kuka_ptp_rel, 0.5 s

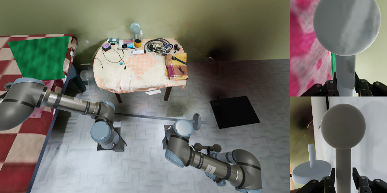R joints -203 -186 -87 -32 151 -38, -65 -666 49, 91 -9 -40, -39 6 -92, 39. L joints -2 -140 -66 -104 21 36, 412 928 618, 92 -27 -28, 30 1 96, 33. Camera -199 -15 1469, 48 -2 -88, -5 -100 -1

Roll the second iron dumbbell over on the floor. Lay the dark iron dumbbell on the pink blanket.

L: PTP_REL {A1 -0.70, A2 -0.85, A3 0.82, A4 6.60, A5 3.90, A6 -7.42}
L: GRIP(0.0)
